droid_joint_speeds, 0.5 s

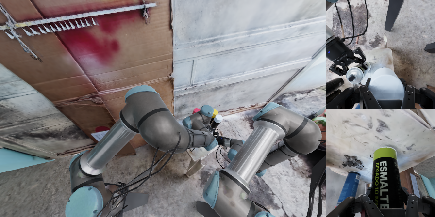R joints 51 -9 109 -170 -35 -108, 528 -273 126, 36 77 -53, -88 47 8, 67. L joints 34 -36 88 -141 -94 -83, 476 -185 290, -8 -1 -100, -47 88 3, 66. Camera 72 -10 1213, 56 12 -82, 11 -99 -7

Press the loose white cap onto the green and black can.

[0.06, -0.08, 0.24, -0.01, -0.04, -0.20, 0.69, 0.00, 0.00, 0.00, 0.00, 0.00, 0.00, 0.71]
